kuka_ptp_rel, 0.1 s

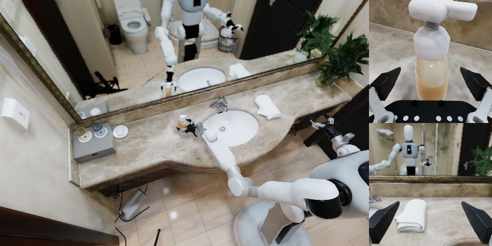R joints -94 91 50 128 7 -2 -14, 435 -311 246, 100 -2 2, -2 -100 1, 103. L joints 26 -63 -15 -52 -35 18 -20, 766 505 54, 83 38 -41, 42 -91 0, 103. Camera 23 748 1217, 53 -19 -83, -33 -94 1

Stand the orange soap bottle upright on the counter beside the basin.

L: PTP_REL {A1 0.00, A2 0.03, A3 -0.14, A4 -0.23, A5 -0.20, A6 0.57, A7 -0.06}
L: GRIP(62.3)
